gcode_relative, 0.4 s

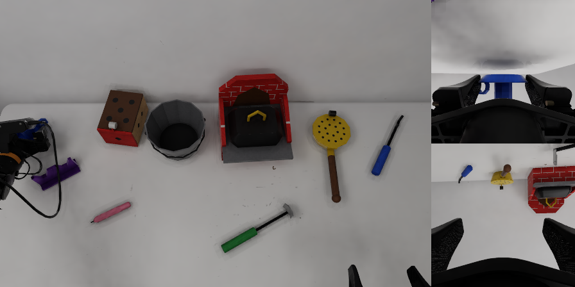R 181 -297 166, 95 -1 -32, 2 100 3, 100. L 538 494 33, 84 14 -53, -16 99 1, 72. Camera 143 -3 776, 44 0 -90, 0 -100 0

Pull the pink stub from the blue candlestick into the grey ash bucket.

T2 G91 G1 X1.0 Y0.0 Z4.2 A0.0 B0.0 C0.0 S30.5
